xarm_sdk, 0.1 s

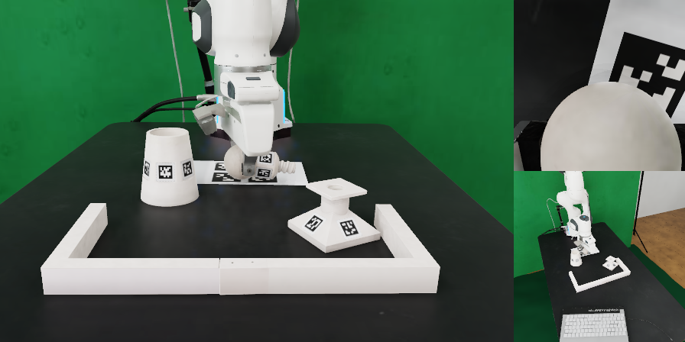R 315 -23 34, -1 0 -100, -98 -22 0, 57. Camera 1092 -43 265, -95 5 -30, 5 100 2
arm.set_servo_cartesian([315.0, -22.9, 34.3, 179.7, 0.2, -77.6])
arm.set_gripper_position(612)

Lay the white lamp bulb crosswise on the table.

arm.set_servo_cartesian([316.0, -23.4, 29.5, 180.0, 0.2, -77.6])
arm.set_gripper_position(174)
